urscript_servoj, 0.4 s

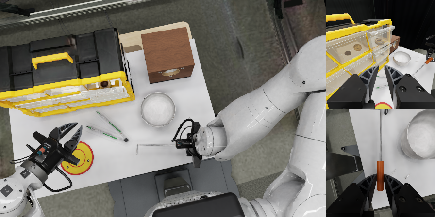R joints 14 -63 -60 -135 97 22 -29, 186 -76 74, 6 22 -97, 97 -23 1, 17. L joints 129 -65 -133 -130 -13 26 -67, 308 265 234, 64 -58 -50, -70 -71 -7, 25. Camera 155 31 1025, 19 -4 -98, -21 -98 0
servoj([0.2438, -1.1079, -1.0480, -2.3645, 1.7001, 0.3900, -0.5138]) # right
rq_move(202) # right
servoj([2.2430, -1.1425, -2.3177, -2.2653, -0.2290, 0.4601, -1.1758]) # left
rq_move(176) # left

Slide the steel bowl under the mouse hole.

servoj([0.4337, -0.8571, -0.9958, -2.4217, 2.2343, 0.3854, -0.7624]) # right
rq_move(255) # right
servoj([2.2450, -1.0296, -2.0056, -2.3613, -0.0633, 0.5184, -1.1054]) # left
rq_move(145) # left
